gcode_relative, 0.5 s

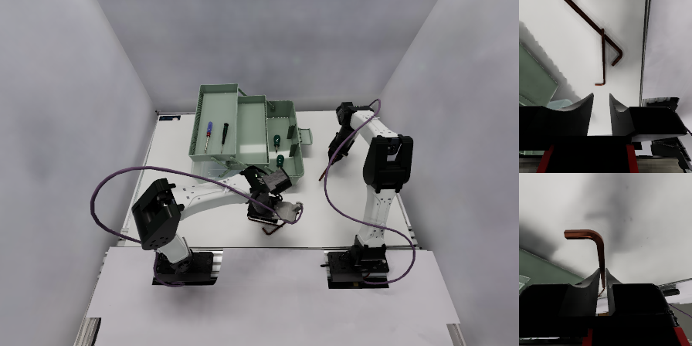R 399 -272 67, 2 0 -100, -59 -81 -1, 10. L 158 43 93, -1 -17 -99, -97 26 -3, 31. Camera -119 23 854, 51 2 -86, 0 -100 -2

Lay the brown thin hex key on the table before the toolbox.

T1 G91 G1 X-0.9 Y0.0 Z0.5 A0.0 B0.0 C0.0 S0.0
T2 G91 G1 X-0.3 Y0.0 Z-0.2 A0.2 B0.1 C-0.1 S31.6
